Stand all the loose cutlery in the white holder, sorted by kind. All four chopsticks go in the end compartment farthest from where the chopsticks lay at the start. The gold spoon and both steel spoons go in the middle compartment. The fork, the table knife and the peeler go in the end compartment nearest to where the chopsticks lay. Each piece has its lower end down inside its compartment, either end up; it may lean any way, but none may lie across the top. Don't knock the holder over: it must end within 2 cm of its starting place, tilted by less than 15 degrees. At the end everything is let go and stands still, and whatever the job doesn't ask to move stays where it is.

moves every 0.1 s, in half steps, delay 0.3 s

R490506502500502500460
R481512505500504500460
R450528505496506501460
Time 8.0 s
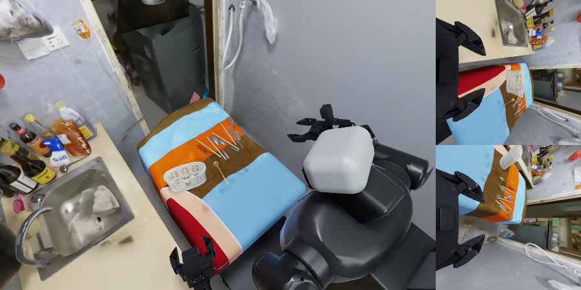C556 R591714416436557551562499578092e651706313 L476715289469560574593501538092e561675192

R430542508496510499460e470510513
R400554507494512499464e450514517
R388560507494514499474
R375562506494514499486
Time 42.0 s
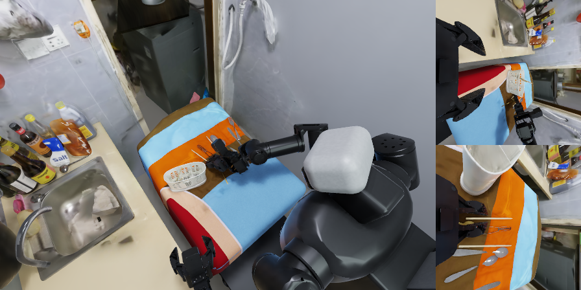C556 R488755395445570545563500578019e606682375 L476715289469560574593501538092e561675192

R502508498
R503508495
R503508495
R503508495
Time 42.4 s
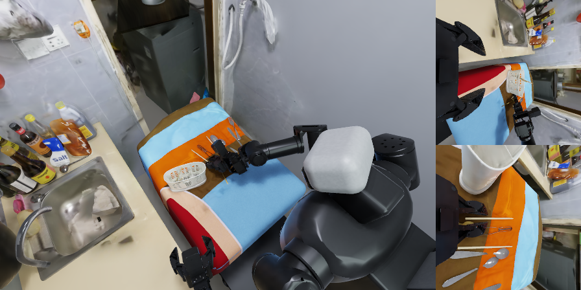C556 R488757395444570545563500577019e605683374 L476715289469560574593501538092e561675192

R503508495
R503508495
R503508495
R506508497
R504508497500500498480
R502506498500500498480
R502506498500500498487
R502506498
R504506497
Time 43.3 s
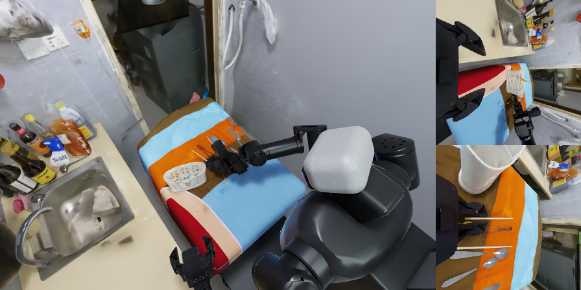C556 R488757395445570545563500577009e605683374 L476715289469560574593501538092e561675192

R505506495
R506496497
R504488497
R502466502
R499448504
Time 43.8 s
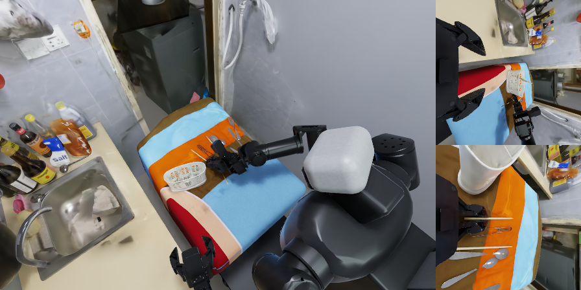C556 R488757395445570545563500577005e605683374 L476715289469560574593501538092e561675192

R495434507
R495434507
R497458507
R497480507
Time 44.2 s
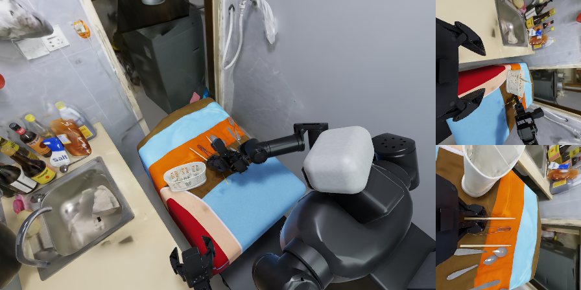C556 R489751394446571544563500578005e606681376 L476715289469560574593501538092e561675192

R501496506
R501498504
R501498504
R501496504
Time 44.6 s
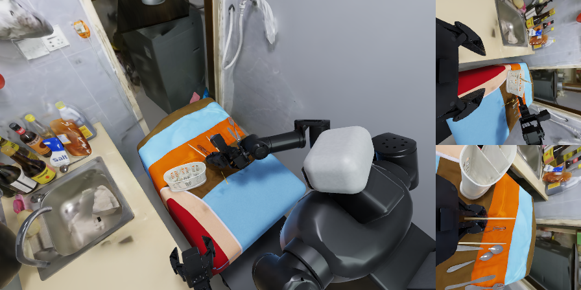C556 R488745394445571545563500578005e606679378 L476715289469560574593501538092e561675192

R501496504
R501498504
R501498504
R501496504
R501496504
R501498504
R501498504
R501498504
R501496504
R501496504
R501498504
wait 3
R498486498494502501496
R497476494488506502496
R490442488475514506496
R484420476463518508496
R474396468453524510496
R471388460447528511496
R466388457446530514496
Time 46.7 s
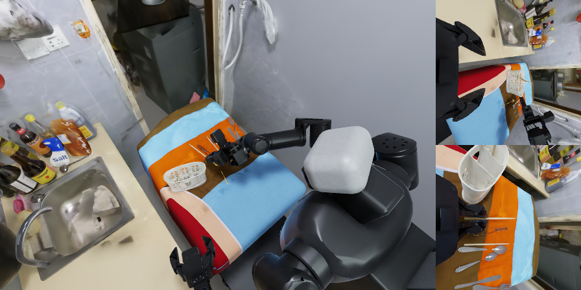C556 R488739391447576538568511572005e606678378 L476715289469560574593501538092e561675192

R468396459447532513496e470506481
R468406457447532511496
R469412451445530512496
R470418455445532512496
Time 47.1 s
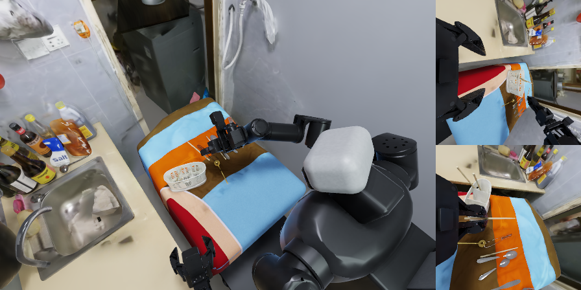C556 R483718384448583519579539547005e601677378 L476715289469560574593501538092e561675192

R470424456445532510496e471494487
R470430455444530508496e472488491
R471432460448530507496
R470436458446530507496
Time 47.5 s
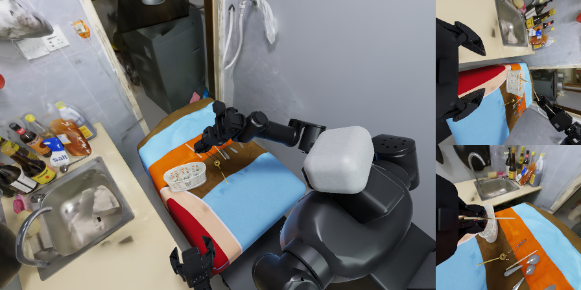C556 R477702375444583499582556509005e595679372 L476715289469560574593501538092e561675192

R472442458446532507496
R473456462446532505496e477496484
R471462462446532505496e489484504
R473476474450532503496
